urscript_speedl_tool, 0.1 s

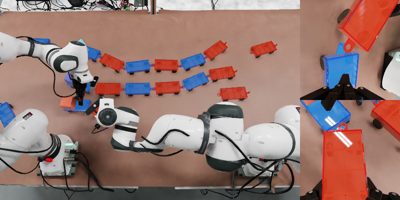R -265 994 257, -27 93 25, 67 0 74, 72. L -414 981 340, -18 79 -58, 0 -59 -80, 0. Camera 1041, -1 94 34, 100 1 0

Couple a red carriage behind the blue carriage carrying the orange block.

speedl(in_tool([-0.003, 0.002, 0.004, 0.00, 0.00, 0.00]), a=5) # right
rq_move(162) # right
speedl(in_tool([0.000, 0.000, 0.000, 0.00, 0.00, 0.00]), a=5) # left
rq_move(255) # left
